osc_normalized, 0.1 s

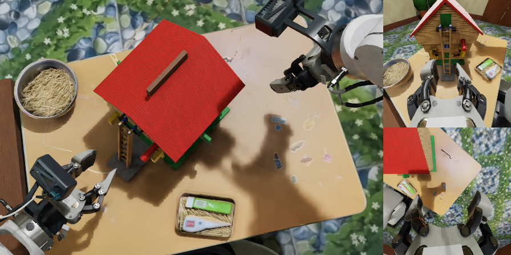R 429 -200 232, 32 27 -91, 65 -76 0, 112. L 330 138 126, 63 -74 -21, -76 -65 0, 41. Camera 164 8 949, 25 -4 -97, -14 -99 0

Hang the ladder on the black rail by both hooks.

[0.000, 0.000, 0.000, 0.000, 0.000, 0.000, -0.78, -0.011, 0.013, 0.004, 0.000, 0.000, 0.000, 0.33]
